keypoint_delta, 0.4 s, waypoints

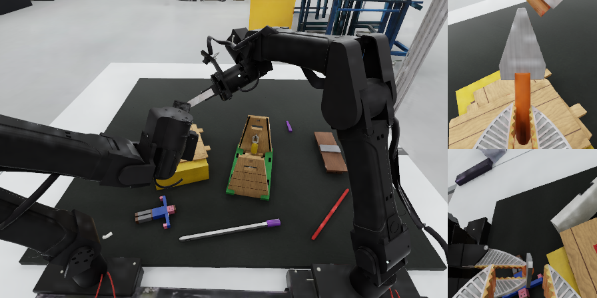R -75 303 535, -87 40 -28, -6 48 88, 27. L -109 359 496, 3 27 96, 96 25 -10, 8. Camera 563, 0 65 76, 100 0 0

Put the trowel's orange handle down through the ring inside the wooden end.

R484517497499504508502501499 L500501500491498500507502499
